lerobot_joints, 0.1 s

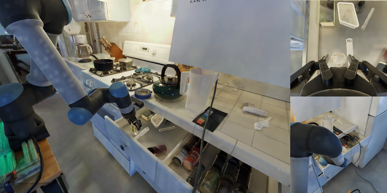R joints -240 -61 125 -164 -75 -58, 433 -345 66, 31 0 -95, -1 -100 0, 63. Camera 65 -762 570, 65 59 -48, 68 -73 2
{"j1.pos": -239.6, "j2.pos": -60.5, "j3.pos": 124.7, "j4.pos": -163.7, "j5.pos": -74.7, "j6.pos": -57.8, "grip.pos": 74}

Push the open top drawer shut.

{"j1.pos": -240.0, "j2.pos": -65.5, "j3.pos": 124.8, "j4.pos": -158.7, "j5.pos": -74.6, "j6.pos": -58.2, "grip.pos": 74}
